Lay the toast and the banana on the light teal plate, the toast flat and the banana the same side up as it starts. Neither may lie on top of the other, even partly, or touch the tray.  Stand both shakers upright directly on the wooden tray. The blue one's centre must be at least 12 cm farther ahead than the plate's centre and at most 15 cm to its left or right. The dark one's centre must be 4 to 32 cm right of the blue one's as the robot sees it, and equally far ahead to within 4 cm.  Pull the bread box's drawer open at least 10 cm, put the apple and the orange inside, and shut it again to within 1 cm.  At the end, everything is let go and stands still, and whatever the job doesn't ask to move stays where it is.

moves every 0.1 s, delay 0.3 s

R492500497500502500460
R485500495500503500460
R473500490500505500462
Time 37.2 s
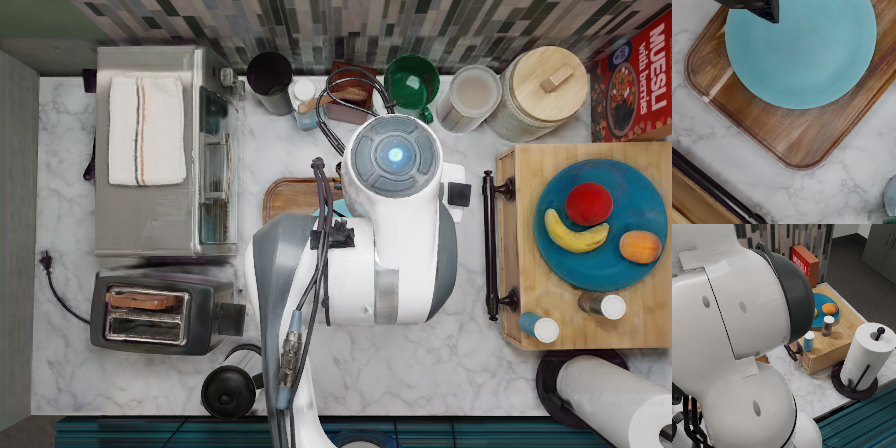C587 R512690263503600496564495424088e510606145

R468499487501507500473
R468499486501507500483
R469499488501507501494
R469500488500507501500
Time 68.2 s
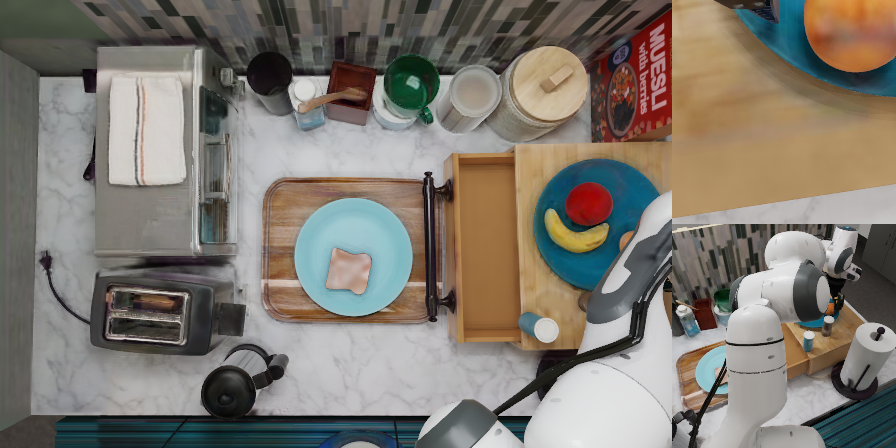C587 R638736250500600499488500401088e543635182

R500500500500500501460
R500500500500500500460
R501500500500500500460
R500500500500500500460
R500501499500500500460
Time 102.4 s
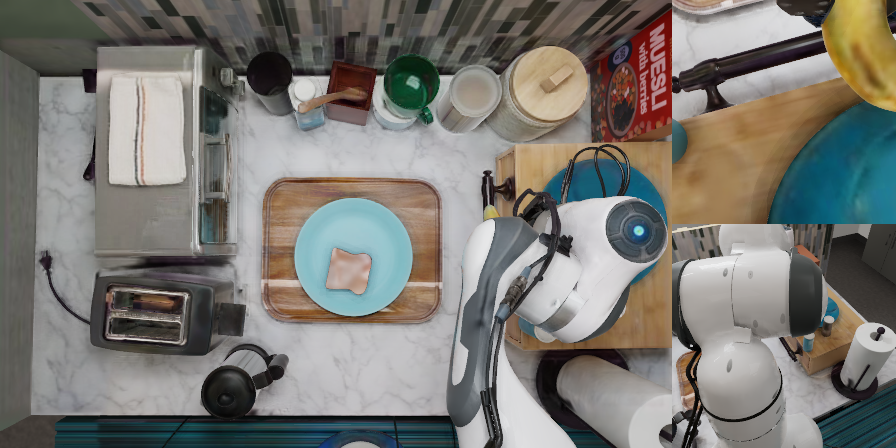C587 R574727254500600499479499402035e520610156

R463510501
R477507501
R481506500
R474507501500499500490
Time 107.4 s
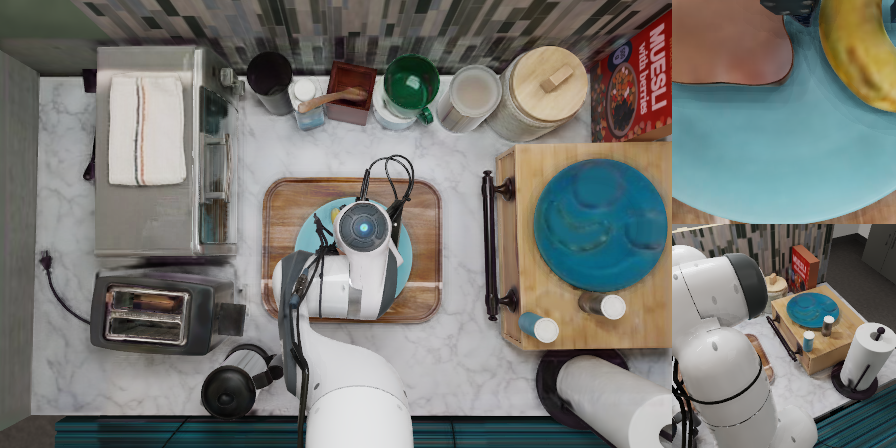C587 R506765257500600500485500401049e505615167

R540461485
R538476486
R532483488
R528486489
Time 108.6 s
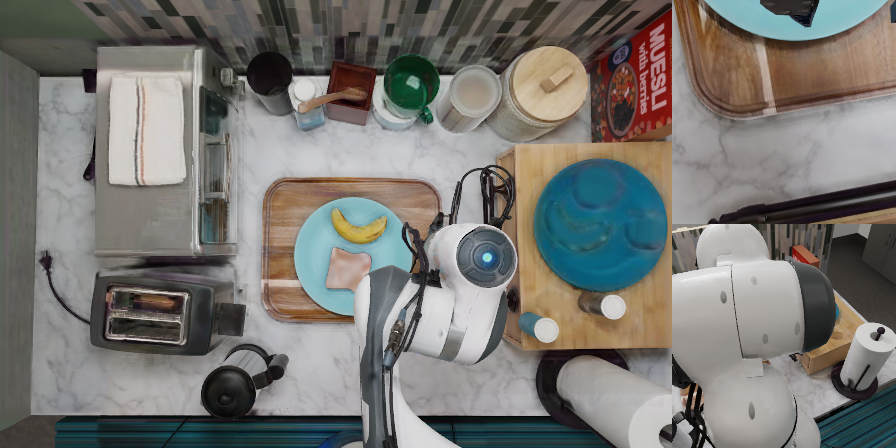C587 R541736246500600500484500401049e515606144

R523490491
R519492492
R525492492
R536487489
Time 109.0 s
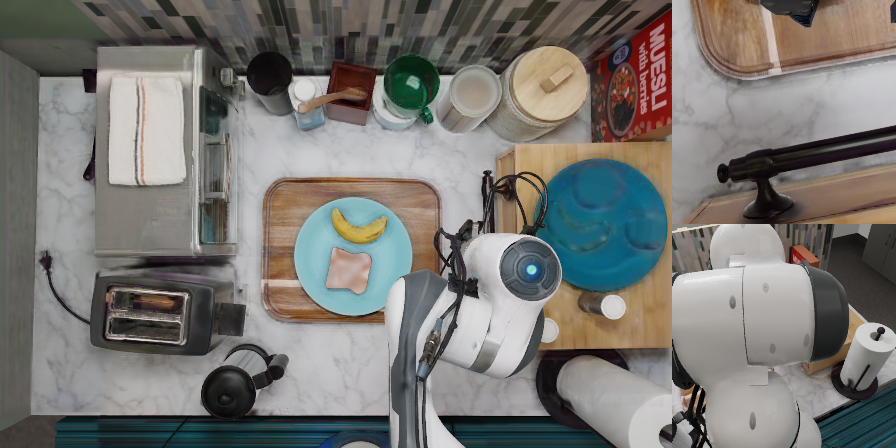C587 R552732243500600500484500401049e517606142

R522490492
R518491493
R524491491
R536488487
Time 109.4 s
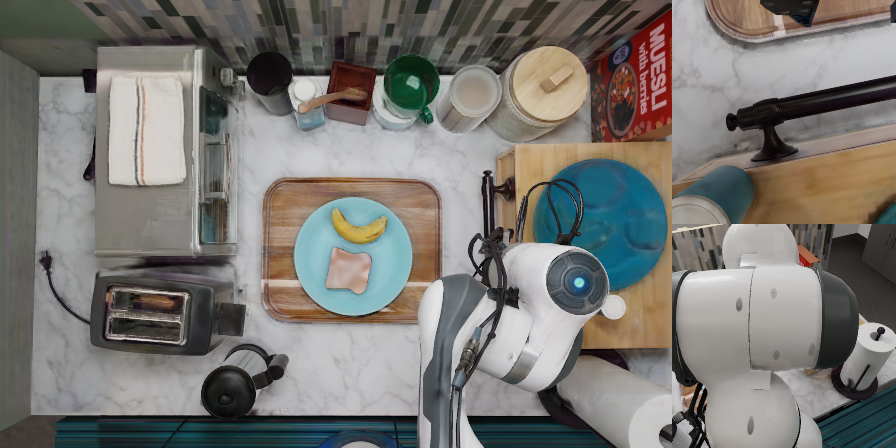C587 R563728240500600500484500401049e519605140

R522491491
R518492494
R524491493
R535488488
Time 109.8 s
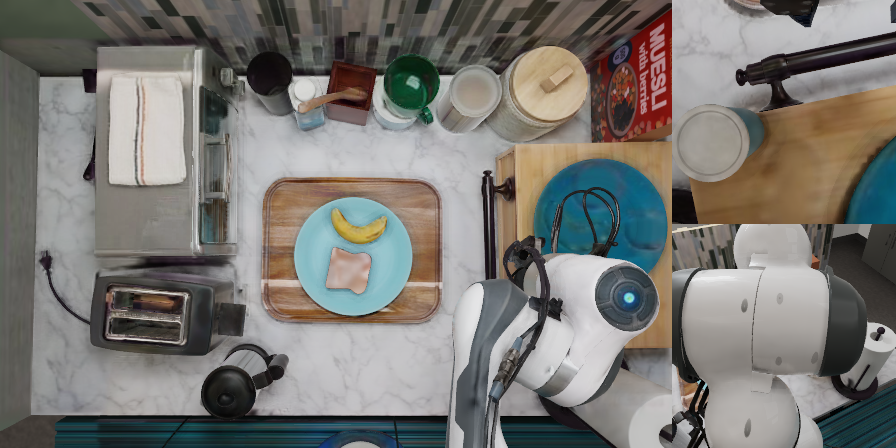C587 R574724236500600500484500401049e520605139

R522492492
R518493495
R525492493
R535488489
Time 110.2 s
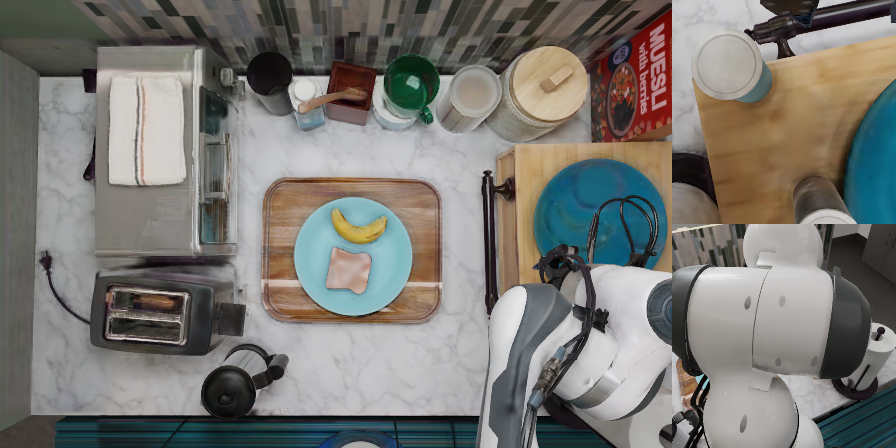C587 R585720233500600500485500401049e521606139

R522491492
R519493495
R525492493
R533489489
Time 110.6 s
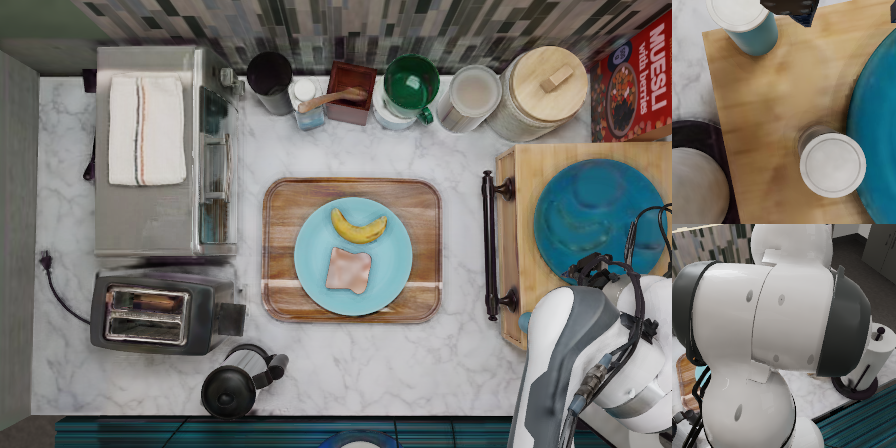C587 R595716230500600500485500401049e523606141

R521491492
R514494496
R514495496
R517494494
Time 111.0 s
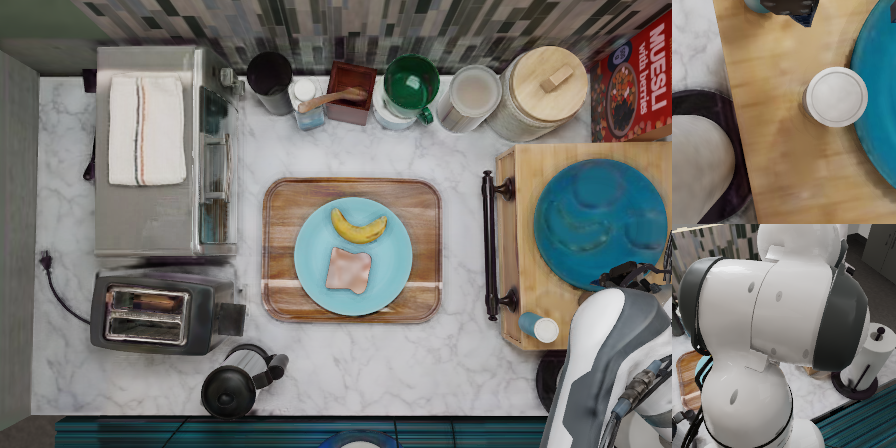C587 R606713227500600500485500401049e525607144

R513495495
R509496498
R507497498
R507497497
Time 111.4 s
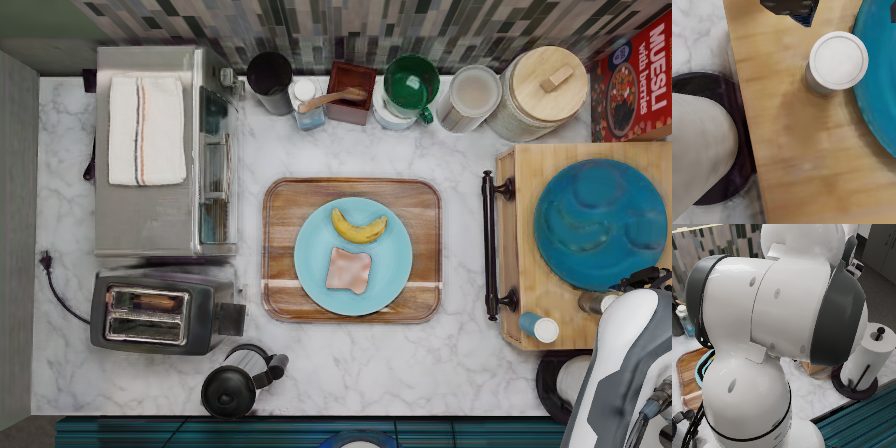C587 R612711225500600500485500401049e526608146

R506497497
R507498497
R506498498
R504498498
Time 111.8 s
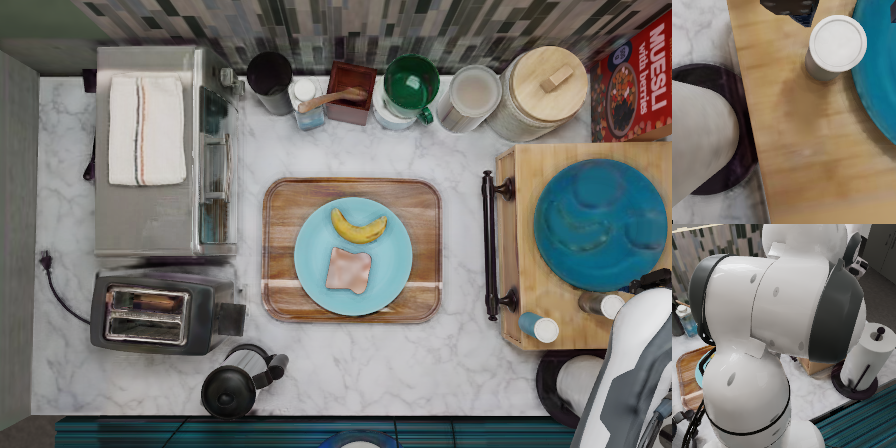C587 R615710224501600500485500401049e527608147

R501498499
hold
hold
hold
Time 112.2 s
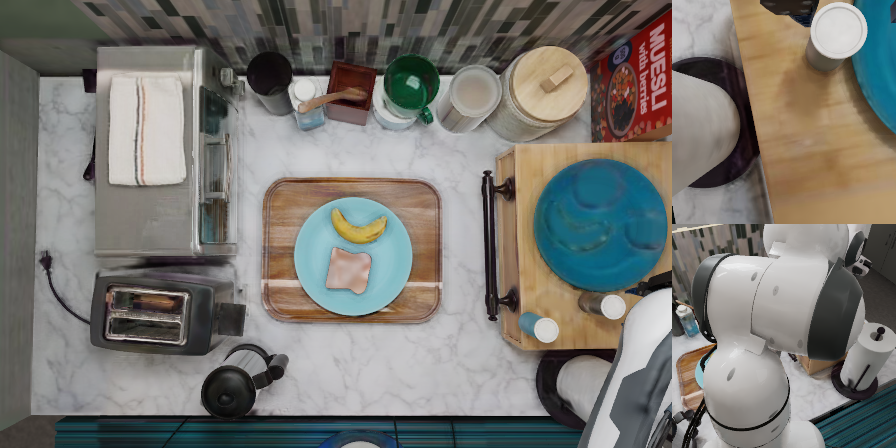C587 R617709224500600500485500401049e527609148

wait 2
R500504499500500500517
R499509499500500500517
R500520500500500500515
R500525501500500500505
R501521501
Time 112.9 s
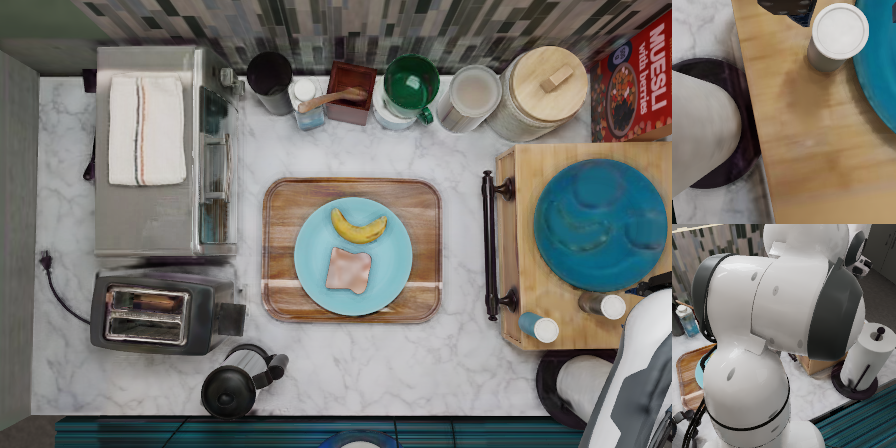C587 R617709224500600500485500401056e527609148

R501514500
R500511500
R500513500
R501512501
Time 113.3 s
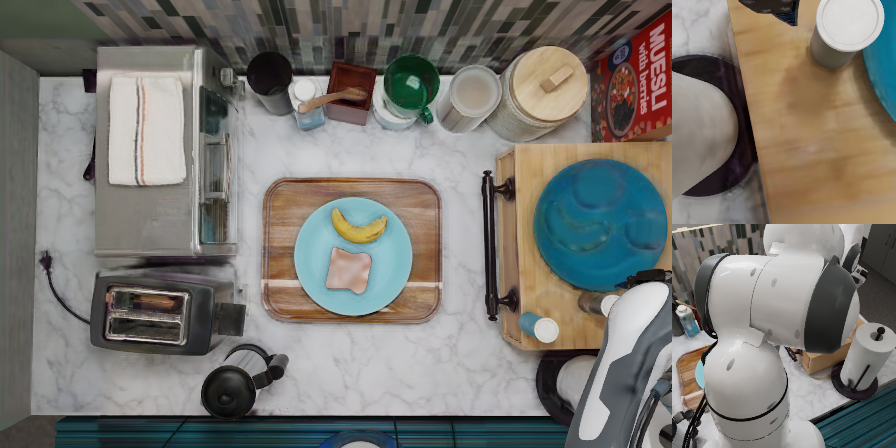C587 R617718224500600499485499401066e528610151

R501509501
R500507500
R500508500
R500508500
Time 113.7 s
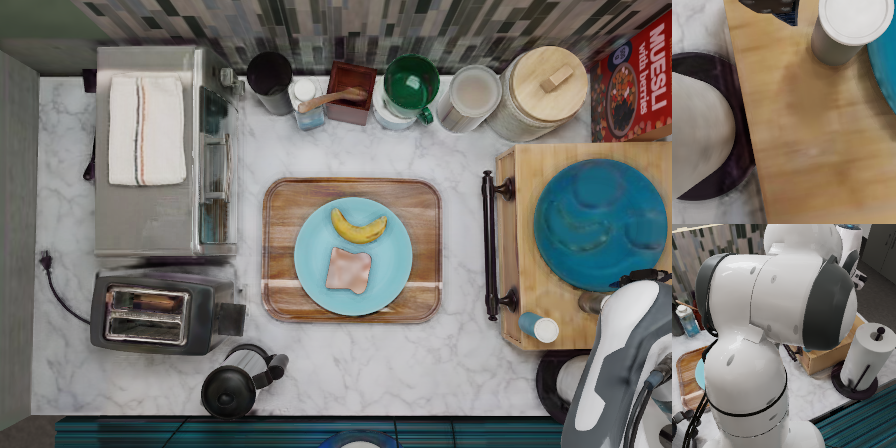C587 R617722224500600499485499401066e529610153

R501507500
R500504501
hold
hold
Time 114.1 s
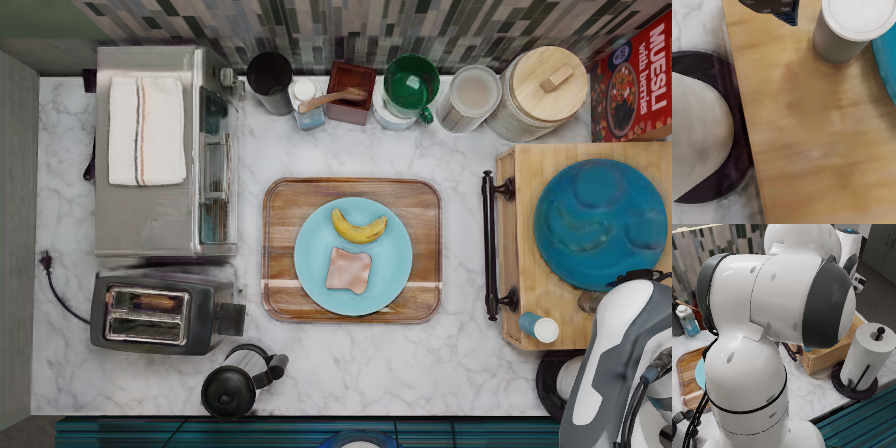C587 R617725223500600499485499401066e529611154

hold
hold
hold
hold
hold
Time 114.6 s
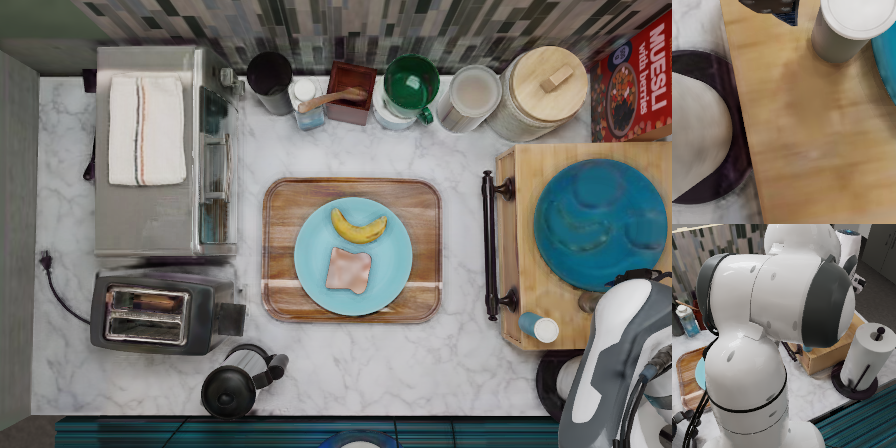C587 R617726224500600499485499401066e529611154

hold
R500500500500500500460
R500500500500500500460
R500500499500500500460
R500500500500500500460
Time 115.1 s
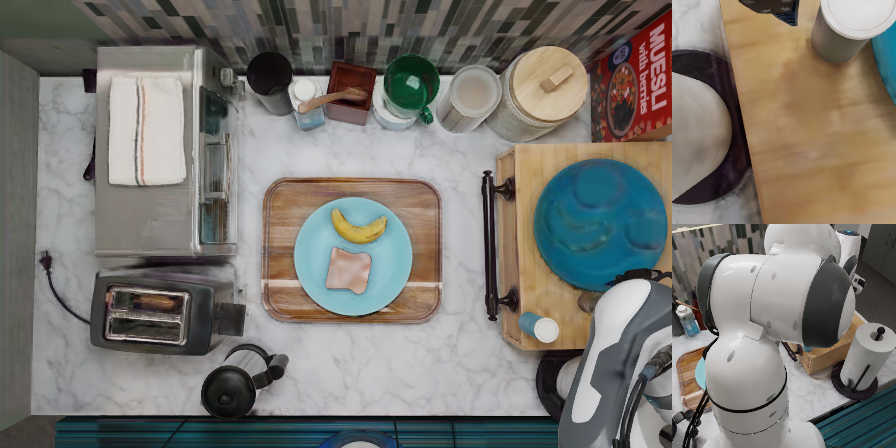C587 R617726224500600500485500401065e529611154

R500500500500500500460
R500500500500500500460
R500500500500500500460
R500500500500500500460
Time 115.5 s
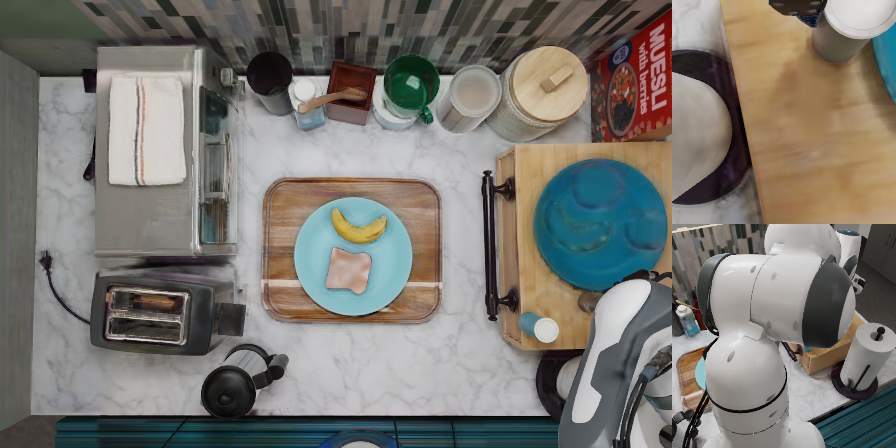C587 R617726224500600500485500401042e529611154

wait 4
R500495500
R500490500
R500476499
R500466499
R500458499
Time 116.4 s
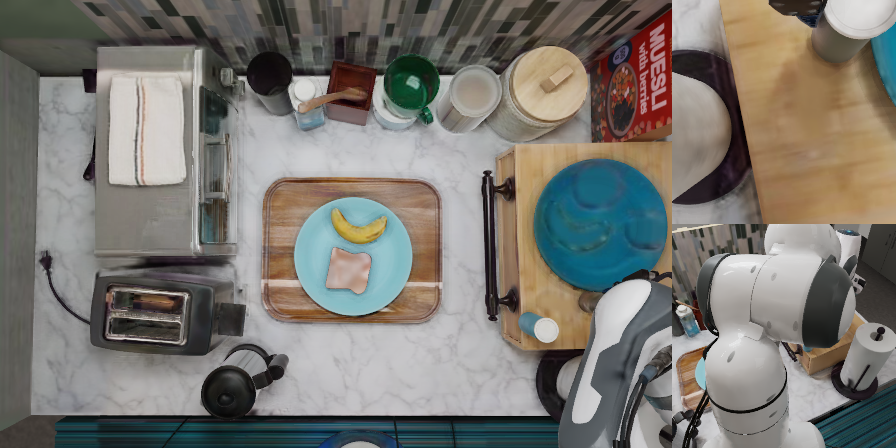C587 R617725224500600500485500401042e529611153

R499458499
R500476499
R500493499
R501504499
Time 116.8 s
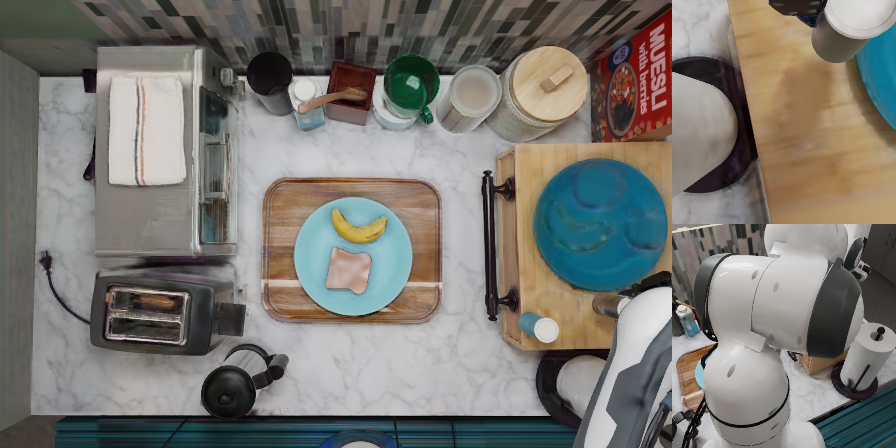C587 R617711224500600500485500401042e528609149

hold
hold
hold
hold
